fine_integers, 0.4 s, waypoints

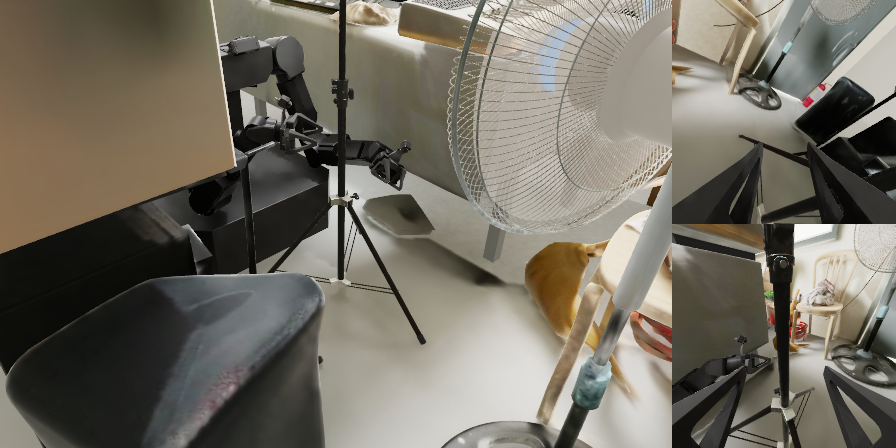R 406 10 -192, 77 63 -5, 63 -78 -2, 89. L 533 206 -366, 83 -54 -13, -37 -71 60, 49. Camera 1402 -814 394, -61 55 -56, 67 74 0
40638,964,-19244,-18738,-6490,-17782,8885,53344,20555,-36643,19170,717,13834,4936

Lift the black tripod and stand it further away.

47100,5774,-20470,-20648,-3715,-19704,8789,53393,20532,-36616,19164,711,13840,4891
